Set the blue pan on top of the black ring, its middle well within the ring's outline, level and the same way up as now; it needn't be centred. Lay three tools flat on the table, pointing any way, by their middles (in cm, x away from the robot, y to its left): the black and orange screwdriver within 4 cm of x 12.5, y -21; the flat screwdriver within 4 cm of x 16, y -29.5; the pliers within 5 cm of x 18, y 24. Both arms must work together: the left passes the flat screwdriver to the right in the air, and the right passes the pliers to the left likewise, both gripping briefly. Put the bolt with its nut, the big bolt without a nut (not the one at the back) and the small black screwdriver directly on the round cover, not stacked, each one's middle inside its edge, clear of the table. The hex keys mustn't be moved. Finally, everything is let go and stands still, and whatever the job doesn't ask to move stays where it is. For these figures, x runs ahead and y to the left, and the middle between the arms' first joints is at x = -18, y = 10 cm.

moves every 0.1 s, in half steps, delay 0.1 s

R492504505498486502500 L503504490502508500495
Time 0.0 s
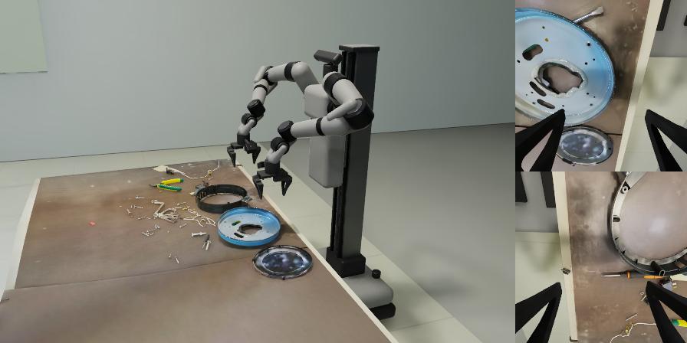C520 R486669740502600499407502463089e514582812 L515672658501600500594499535089e583584624

R483510511498472506500 L509508479502514500495
R472518526497456508488 L515514457502522502488
R468522534497446510488 L522518445502528500491
R461524540497442512485e525468510 L528522436502534500485e539460511
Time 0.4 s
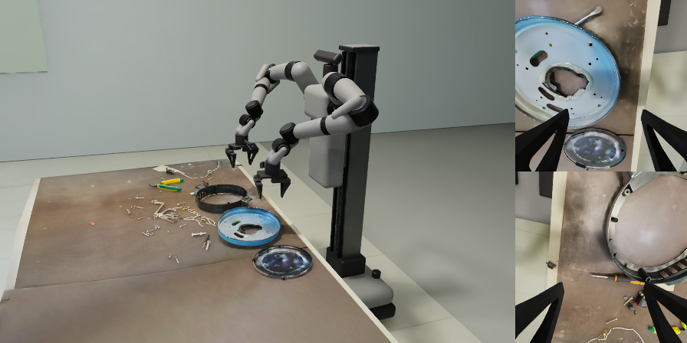C520 R481671741497600494423494437077e517580814 L514673653496600503598503519075e587580625

R463526540497442512493e518476503 L530526436502536500490e533466512
R460518533495440514488 L523520431502536504484
R454512527495440516492 L514516435502538506490
R458520531495442514487 L520526447502536502485
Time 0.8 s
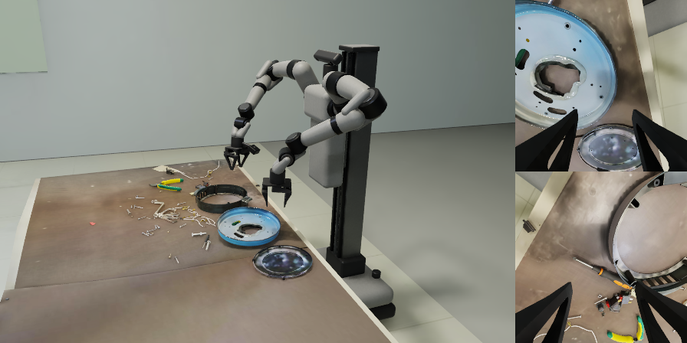C520 R474675747492599489458487410062e520577815 L518677643496600507599505490054e592576626

R462524530495442512492 L521534457502534500491
R468528526495440510488 L514534475504528502489
R469526518495438510492 L511530483504522502495
R475530510493438510488 L508526495502512500500
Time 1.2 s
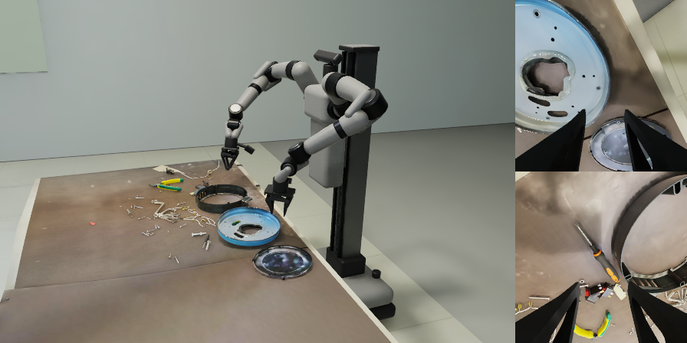C520 R466679753489598482500482402046e517579814 L520682637495599509595507469040e592577625

R480534507493440510492 L506524494
R490538501496450506491 L504522496
R494538498496460504495 L506522494
R496534494498478502500 L506520496
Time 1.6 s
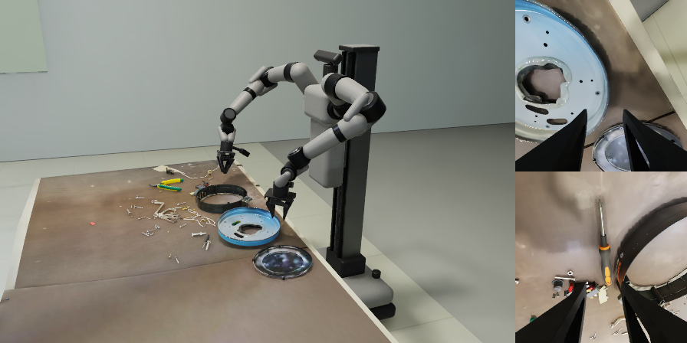C520 R461686754490596475536480409034e513584812 L520686637496599510594507467040e591579625

R498530494500494500500 L506522496
R501526492 L504516496
R498526494 L506510494
R496516496 L506506494
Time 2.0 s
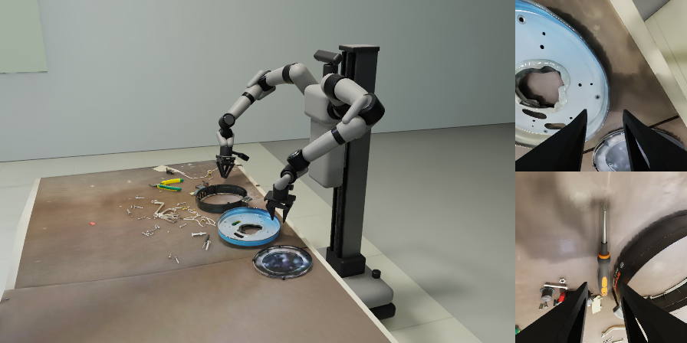C520 R462691753492596475538479410034e511588811 L520688638496599510594507467040e590580624

R498508498 L507506492
R496502500 L507506492
R496502500 L507506492
R496502500 L506504496
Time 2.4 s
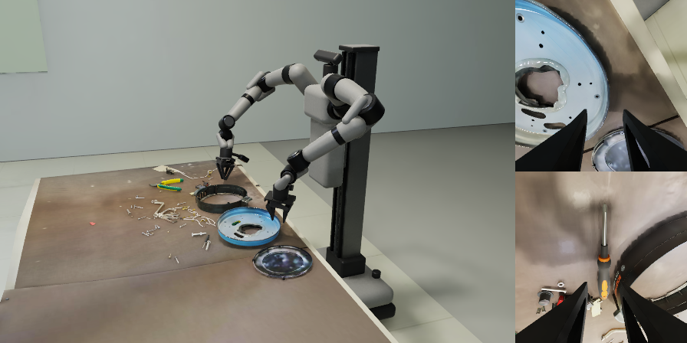C520 R462691753492596474538479410034e511589810 L520688637496599510594507467040e590581624

R496502500 L504502498
hold
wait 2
R500516496495502512500 L500526502500500500494
R501530492491504521500 L500548504500500500494
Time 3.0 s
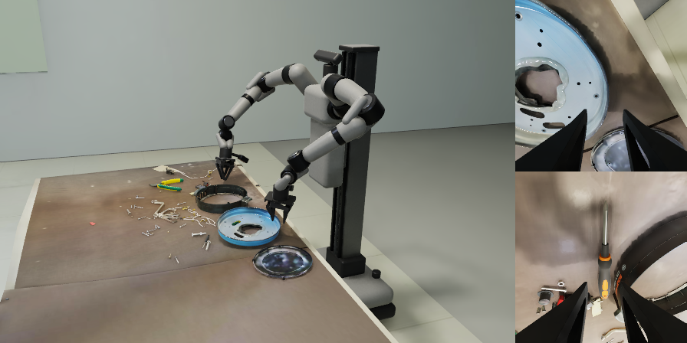C520 R459692752487596474539480410034e511590810 L520689636495599509594507468038e590582624

R514544493491504515495 L501558508
R518550499496502506495 L499548514
R506536494 L499536510
R505526492 L500528506
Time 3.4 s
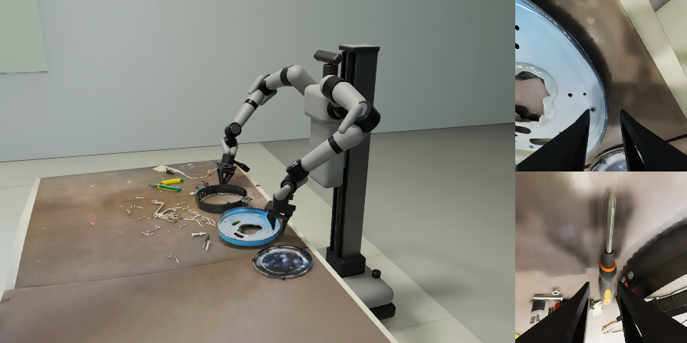C520 R460700751478593471538481410029e512594811 L520699637496599509594507468034e587587623

R505518492 L498516504
R502512494 L498506502
R500506498500500498491
R502504498500500500491
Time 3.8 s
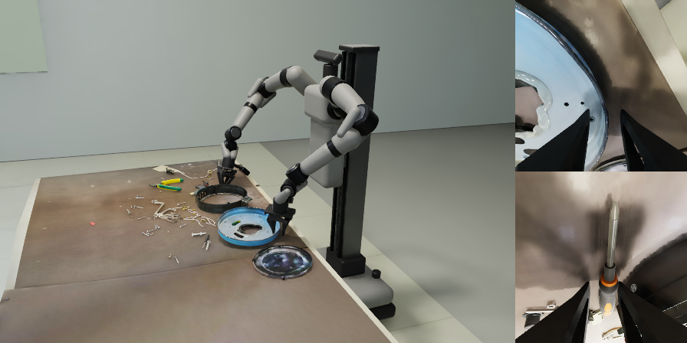C520 R460702750479593470539480410026e511596810 L520701638496599510594507468034e586589623

R502500498500500500474 L498498500500500500466
R504502500500500498480 L498498500500500500466
R504500500500500498482 L498498500500500500480
R504500500500500498482 L500500500500500498492
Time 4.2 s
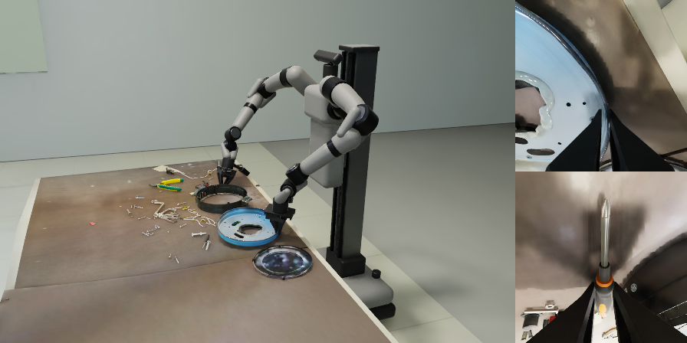C520 R460702750478593470538480410018e511596810 L520701638495599510594508468008e586589623

R502500500500500500482 L502500500500500498493
L504500500500500498493
hold
hold
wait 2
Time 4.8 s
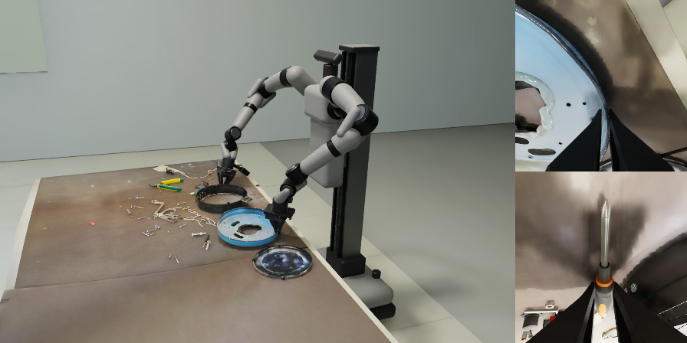C520 R460702750478593470538480410018e511596810 L519701638495599510594507468008e586589623

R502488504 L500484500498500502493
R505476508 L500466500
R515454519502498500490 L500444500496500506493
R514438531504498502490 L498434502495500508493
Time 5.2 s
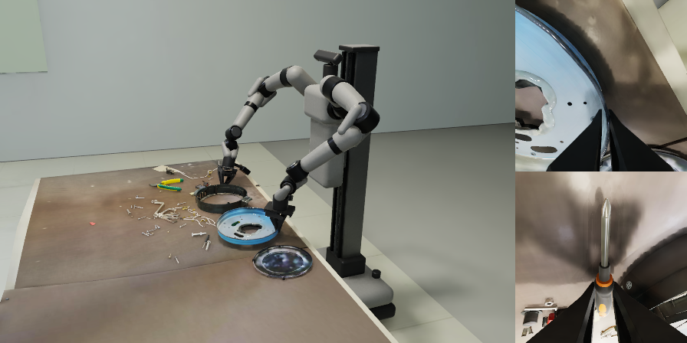C520 R462699751479593470539480410018e513592812 L520696637495600508594507467006e588585624

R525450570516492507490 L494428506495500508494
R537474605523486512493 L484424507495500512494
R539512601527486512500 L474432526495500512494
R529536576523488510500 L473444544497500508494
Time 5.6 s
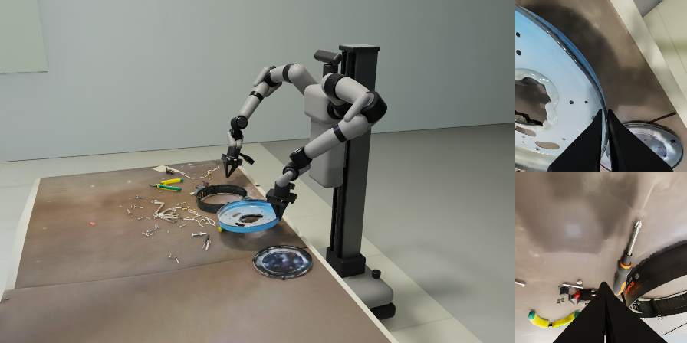C520 R468693768475595481547495412000e519583816 L520683638491600503594509467006e592578625

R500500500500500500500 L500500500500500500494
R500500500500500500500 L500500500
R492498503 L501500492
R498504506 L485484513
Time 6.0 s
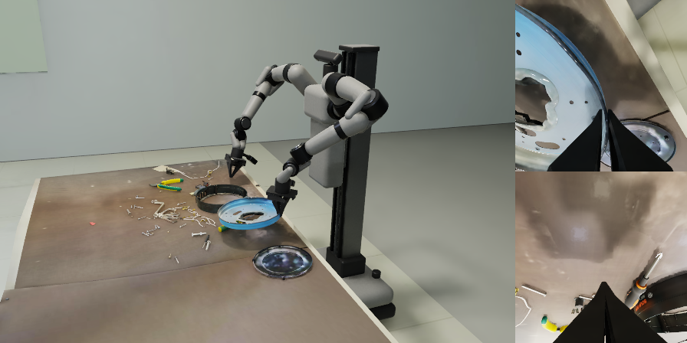C520 R468695770474595484549499413000e520582817 L521683639495600502595506468006e593577626

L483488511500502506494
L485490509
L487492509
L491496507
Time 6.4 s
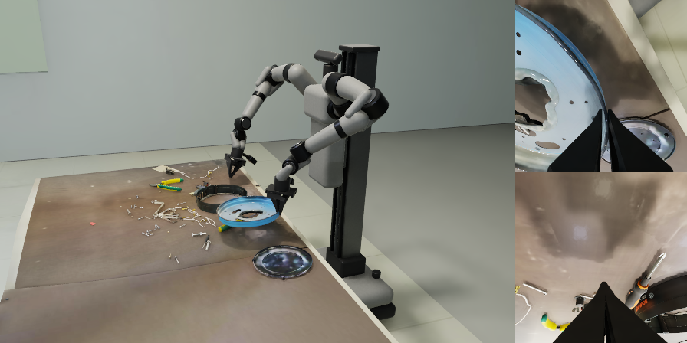C520 R468695770473595484549499413000e520582817 L520682641493600502594507468006e593576626

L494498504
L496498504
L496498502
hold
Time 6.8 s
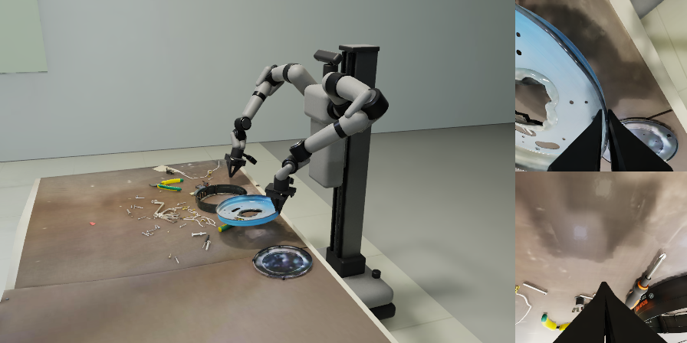C520 R468695770473595484549499413000e520582817 L520681641492600502594508467006e593577626

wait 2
R505490480502504496514 L493498516
R511482461505506492510 L484494533502500502494
R517470431507510486523 L474492556
R516464417509512485514 L471490568502500502494
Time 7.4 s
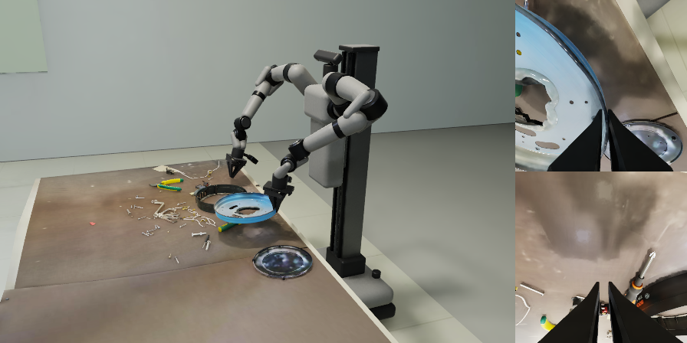C520 R471694765478597489544500410014e519583816 L516680646490599502594511468006e591578625

R505476428505508488515 L467490582
R500496446503504492508 L464488590502502502494
R499514478502502496505 L464490584
R497520490 L469490574502502502494
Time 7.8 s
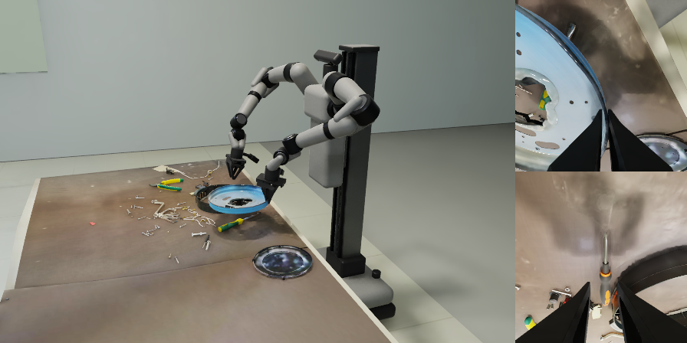C520 R472691754483598493540500408029e515585813 L509678662487599503594513468006e585582625

R496512498 L476494555
R496504500 L483494545
R494498498 L494498524e478498505
R494498498 L499500510e488490505
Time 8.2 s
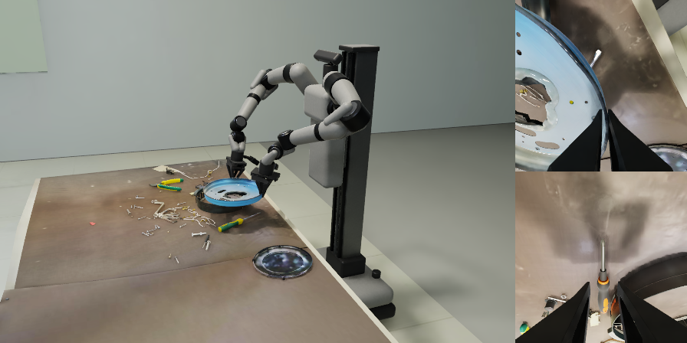C520 R472693754484598493540500409029e513586812 L505676671486599504593514467006e579586625

R494498498
L497500492
L500502496
L500502496
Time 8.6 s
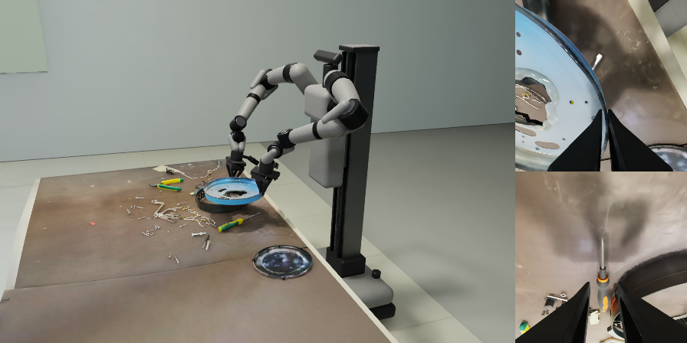C520 R472693754483598493540500408029e513586812 L505677672487599504593514467006e578585625

L500502496
hold
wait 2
R496516498502500498495
R490534497502500498495
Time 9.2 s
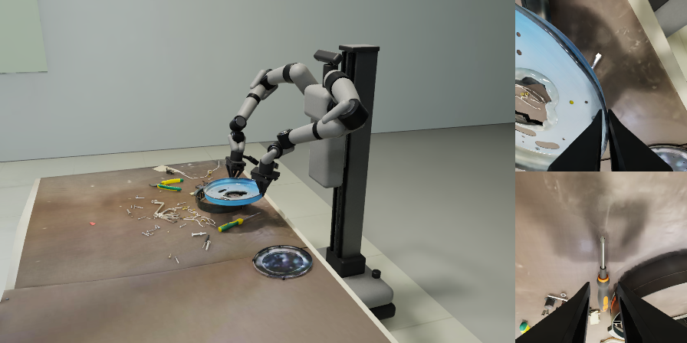C520 R471694753483598493540500408028e513588811 L505677671487599504594513468006e578585625

R492540493
R500538494
R500526494
R498518496
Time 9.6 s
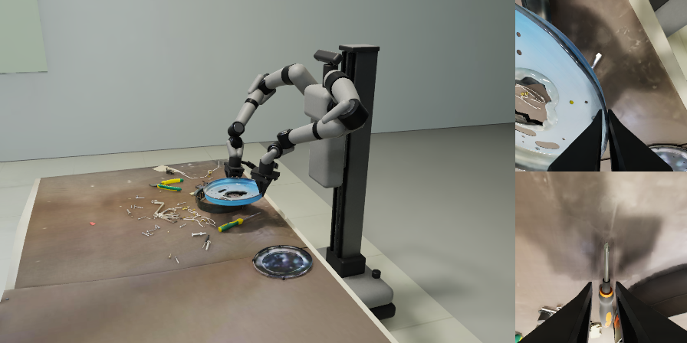C520 R470701753484599495540502409024e510592810 L505677671487599504594513468006e578585625

R496512496
R496510496
R498504496498500500475
R498500496498500500475
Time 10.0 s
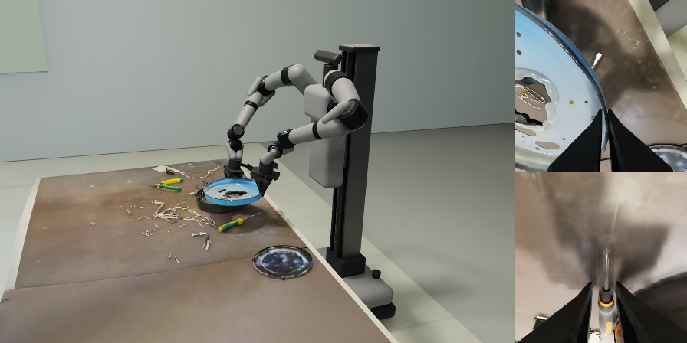C520 R470703753485599494540501409011e510594809 L505677671487599504594513468006e578585625

R498500500500500500488
R500500500500500500495
R500498498500500500495
R500500500500500500495
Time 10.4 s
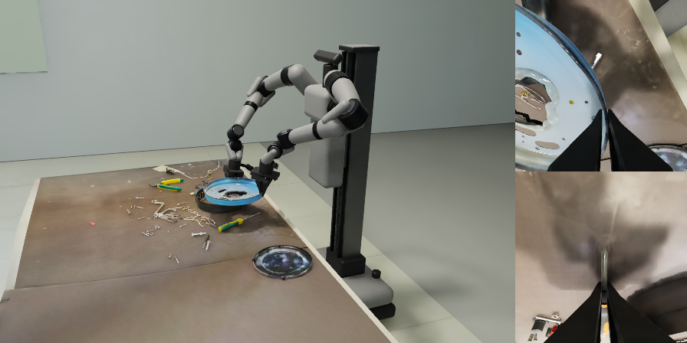C520 R469703753484599494540501409005e510594809 L505677671487599504594513468006e577586625

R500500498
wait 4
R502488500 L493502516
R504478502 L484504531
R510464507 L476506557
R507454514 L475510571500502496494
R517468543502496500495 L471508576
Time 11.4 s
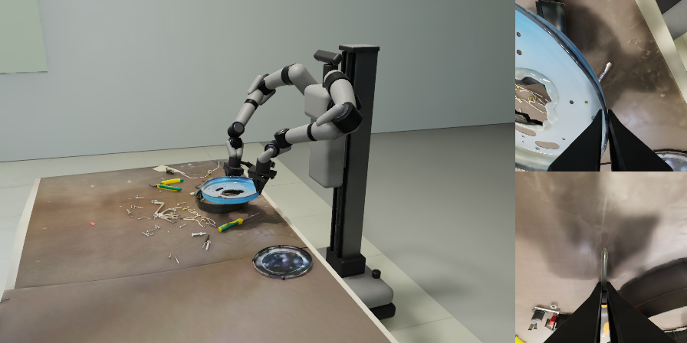C520 R470697752484598492540500409000e512590811 L501678679487599504594514469006e570590627

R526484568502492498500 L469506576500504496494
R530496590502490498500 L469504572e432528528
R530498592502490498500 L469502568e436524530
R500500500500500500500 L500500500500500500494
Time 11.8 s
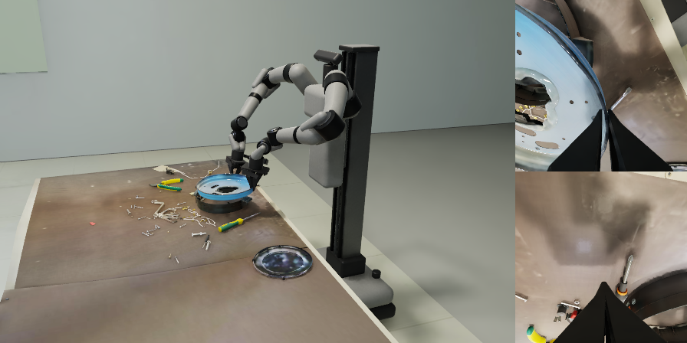C520 R474695765484598491547500412000e516585814 L494679692488599504594512468006e560595630

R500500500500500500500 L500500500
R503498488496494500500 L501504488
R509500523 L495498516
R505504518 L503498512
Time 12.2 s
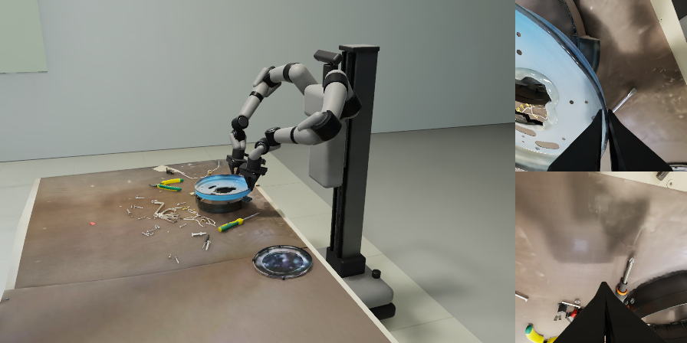C520 R473694764484598490547499412000e517584815 L493679691488599503595512470006e557596631

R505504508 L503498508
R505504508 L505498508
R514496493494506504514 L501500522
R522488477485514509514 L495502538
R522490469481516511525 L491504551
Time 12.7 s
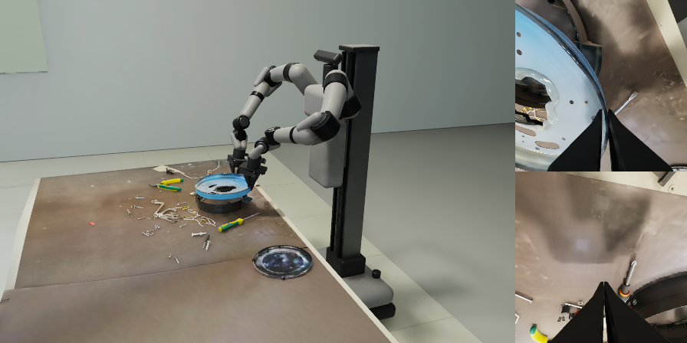C520 R475693762480597486544497410011e519583816 L493679695488599505594513469006e555597632

R516496471481514509514 L491506549498500498494
R511510485490508503508 L492516536
R507518490 L492522528
R500512494 L497520510
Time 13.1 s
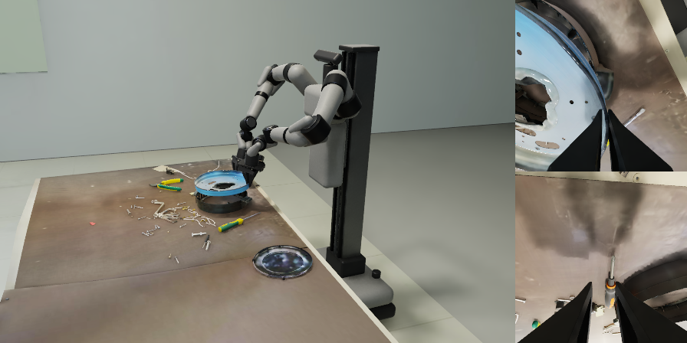C520 R477694759475595481539491408024e521582817 L491681703490599504594511468006e549601636

R498506494 L500510502
hold
hold
hold
hold
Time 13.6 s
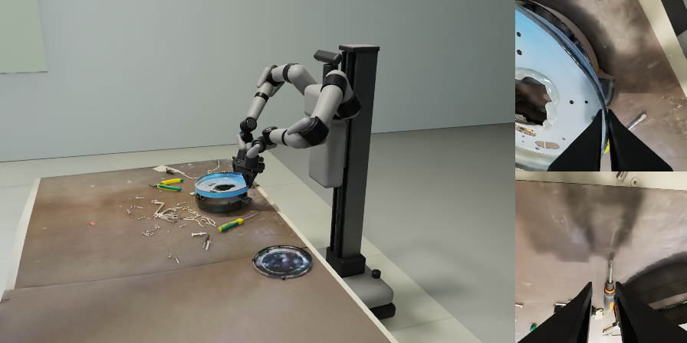C520 R477694758476595480539491408024e520583817 L492682704490599504594511469006e548602637

hold
hold
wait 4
R495510488498498500493 L496512500
R488520473496496502493 L492524499500498500494
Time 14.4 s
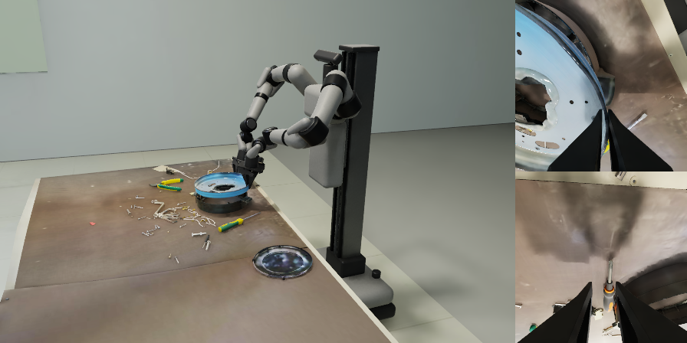C520 R476695758476595480539491408023e519584816 L491682703490599503594511469006e548603637

R488526473496496500495 L494530502
R493528480 L496526504
R497524490 L496520506
R501520492 L498520504
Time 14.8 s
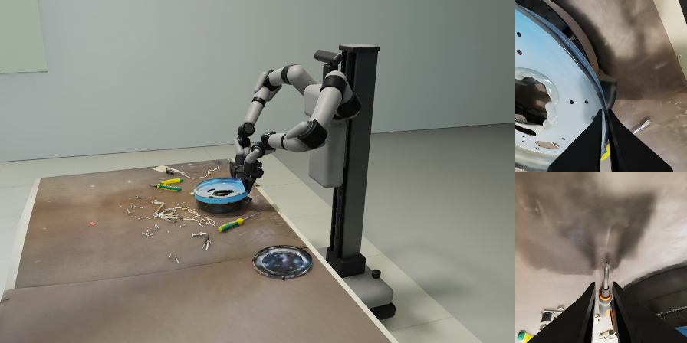C520 R474701754476595479540490409018e517589815 L490688702490599502595510471006e547606638

R498512494 L498518506
R496508498 L498518504
R498504498500500502488 L500512504
R498500498500500500488 L504508502
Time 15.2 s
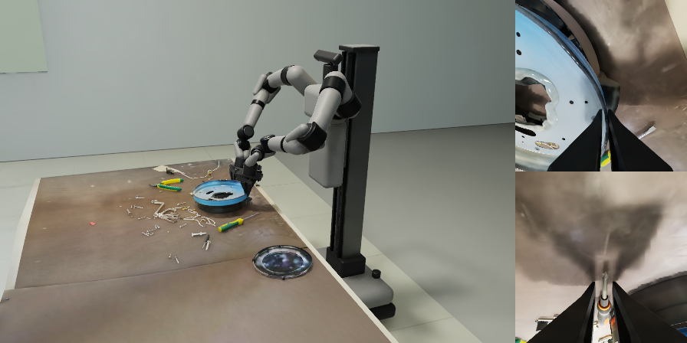C520 R474703754475595479540490409011e516591814 L490690703489599503595511470006e547608639

R500500498500500500495 L502506502
L502506500
L502506500
L502506500
R502498500500500500506 L504504500
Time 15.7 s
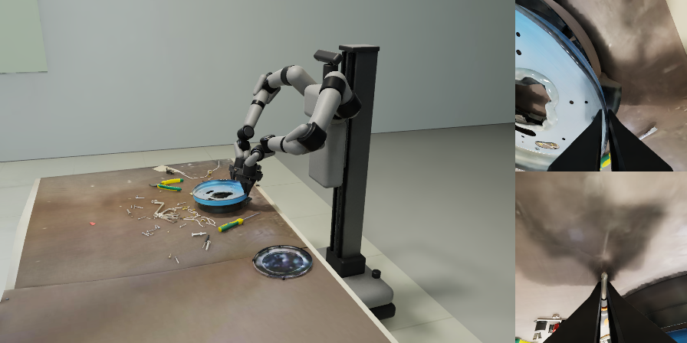C520 R474703753475594478540490409005e516591814 L489690703489599503595512470006e547608639

L504504498
L504504498
L504504500
L504504500
L504504500
L504504498
L504504498
L504504498
L504504500
L504504500
L504504498
L504504498
R505498516500498500500 L504504498500500498524
R510494533500496500500 L504504500500500498524
R515496551502494500500 L504480500500500498519
R516500559502494500500 L500450500
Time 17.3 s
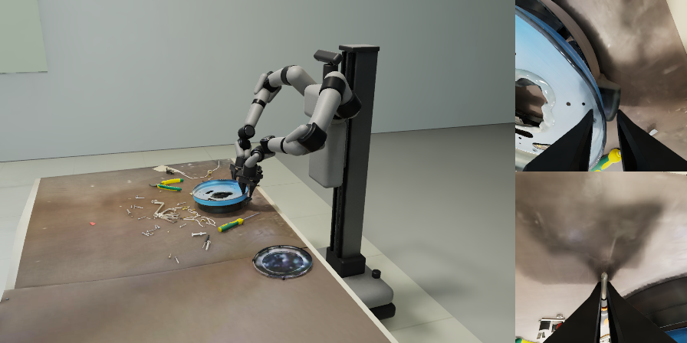C520 R476702758476595478543490410005e518589816 L490691703489599503595512470028e548606638

R514498559500494500500 L493418480498516498500
R514498561500494500500 L485402455496530496500
R514498563502494500500 L470434406492534495506
R514500565502496500500 L468478380492534493506
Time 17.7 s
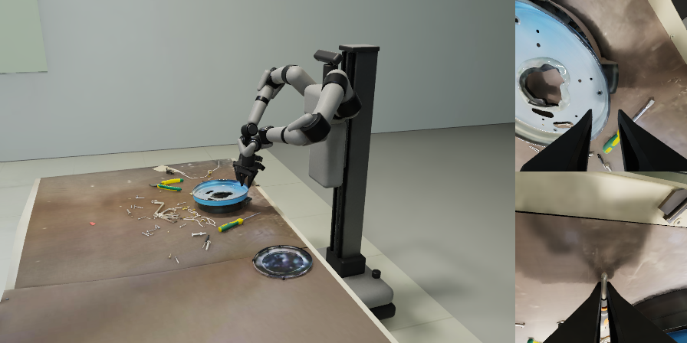C520 R479702768478594476548489413005e521585818 L486675697490599505587511452031e551597634

R512504559502496500500 L467512360493532491506
R511506553 L467516360493530491500
R504504530 L466524377494530494500
R505504516 L471538390494534494500
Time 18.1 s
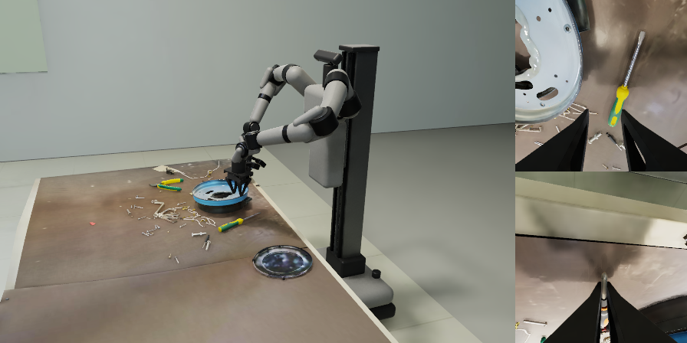C520 R480701776478594476549489414005e524582819 L480679670497600501574503433036e555593631

R502504506 L481548431496524496500
R502502506 L486548475500516498500
R502502506 L492536505502510500500
R502502506 L494526504
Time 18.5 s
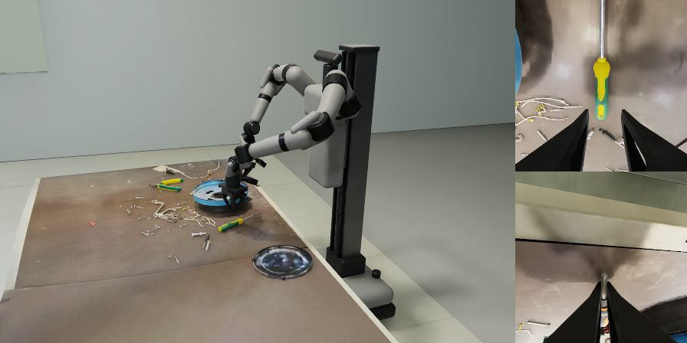C520 R481701776478594476549489414005e524582819 L478689660500600500565500424036e552598633

R502502506 L492516499
R500502506 L492516499
R500502504 L496508504
L496500504
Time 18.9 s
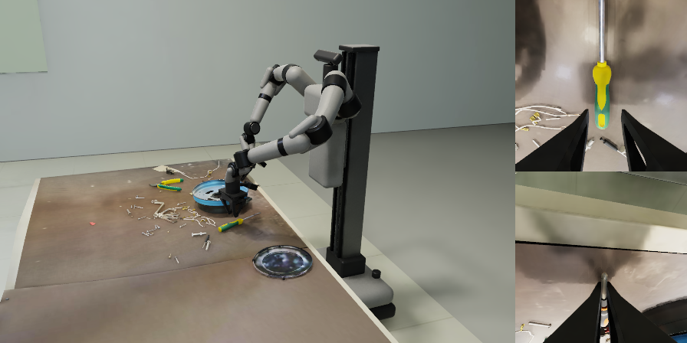C520 R481702777478595476549490414005e524582819 L478693659500600500565500424036e551600633

L494494502
L494494502
L494494502
L494494502
L494494502
L496494502
L496496502
hold
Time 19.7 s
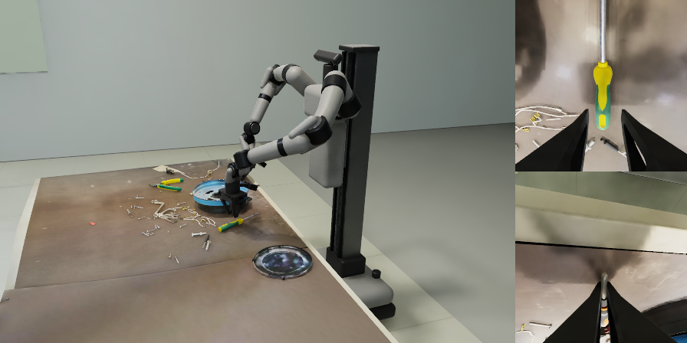C520 R481702777478595476549490414005e524582819 L477693659500600500565500424036e551601634

hold
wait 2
R500500500500498500516 L500522502
R500500500500498500516 L500544504
R502474500500500500512 L504554506
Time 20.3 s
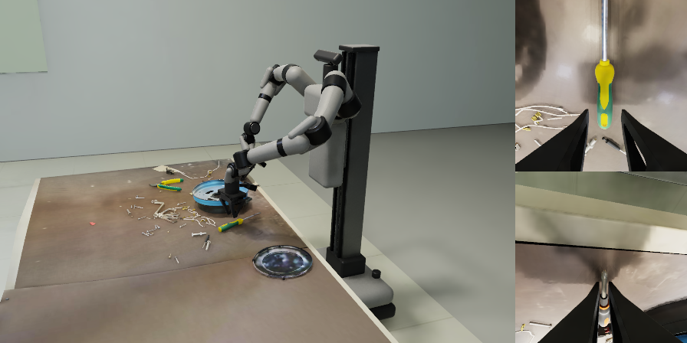C520 R481702777478595476550490414019e525581819 L476695660499600499564500423036e550602634

R502446500 L506548504
R502414494487504485505 L504536502
R497396488472508468500 L502528502
R488396473465512460507 L502518500500500500463
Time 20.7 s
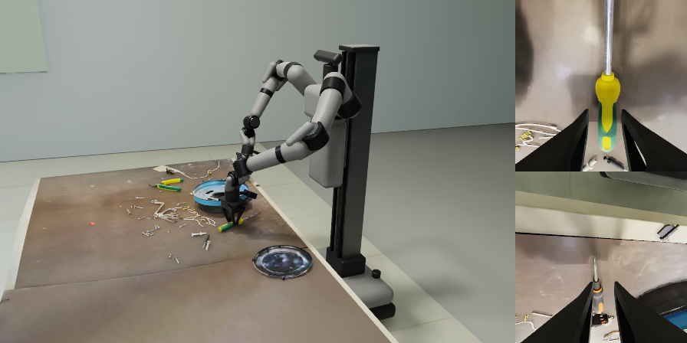C520 R484689776490594467546475415024e527576820 L476703661499600499564500423036e549606636

R483406461463514457505 L502508498500500500463
R492426437461512453507 L502504500502500500478
R494438413457510451505 L502504500502500498479
R491446395457510451508 L502504498500500498479
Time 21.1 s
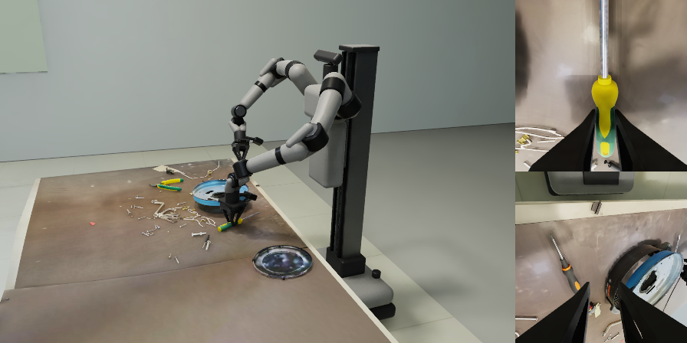C520 R481673766514581443524442422031e524577818 L476703661499600500564500423021e548607636

R491454389457512451506 L504504498500500498479
R502462386457512447508 L504504500
R503464388457510447505
R496458385457510451507 L504502498
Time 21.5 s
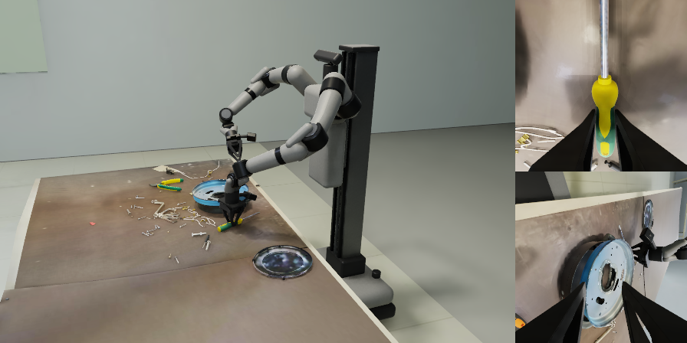C520 R480664745531553421491419442040e514588814 L476703660499600500564500423021e548607636

R490452383457510453505e462582465 L504502500
R493456387459508451508e466586462
R497460392457510449506
R504472414467506458506
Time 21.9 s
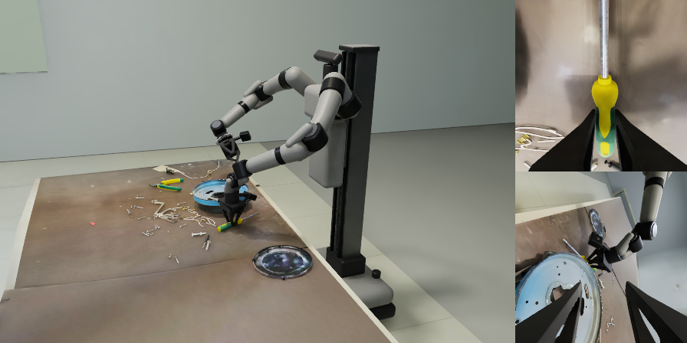C520 R476655724534516407459414470048e507602807 L476703660499600500564500423021e548607636

R503474428474504468500
R499480462485502485500e495530486
R503490486494498496500e502518498
R500492498
